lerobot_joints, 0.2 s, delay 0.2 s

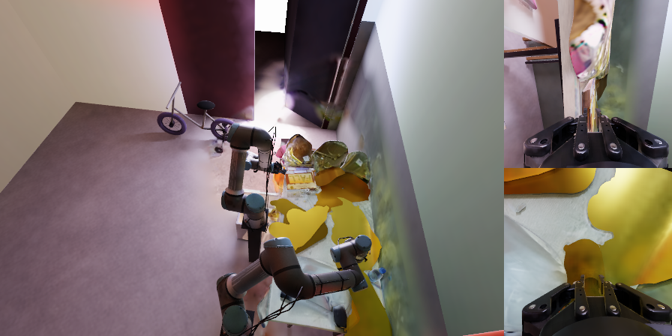R joints 114 -55 86 -127 -94 82, 596 89 66, 13 -1 -99, 84 53 10, 33. L joints 176 -56 132 -139 -166 208, 155 689 39, 96 -18 -21, 21 -4 98, 20. Camera 102 -463 1626, -9 58 -81, 99 16 0
{"right_j1.pos": 114.3, "right_j2.pos": -55.5, "right_j3.pos": 86.2, "right_j4.pos": -127.4, "right_j5.pos": -93.6, "right_j6.pos": 82.0, "right_grip.pos": 38, "left_j1.pos": 175.7, "left_j2.pos": -55.8, "left_j3.pos": 132.3, "left_j4.pos": -139.3, "left_j5.pos": -165.8, "left_j6.pos": 207.9, "left_grip.pos": 23}

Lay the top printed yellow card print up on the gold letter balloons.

{"right_j1.pos": 112.8, "right_j2.pos": -54.1, "right_j3.pos": 78.6, "right_j4.pos": -114.4, "right_j5.pos": -89.7, "right_j6.pos": 80.7, "right_grip.pos": 0, "left_j1.pos": 174.8, "left_j2.pos": -54.9, "left_j3.pos": 133.1, "left_j4.pos": -144.5, "left_j5.pos": -166.4, "left_j6.pos": 204.6, "left_grip.pos": 22}
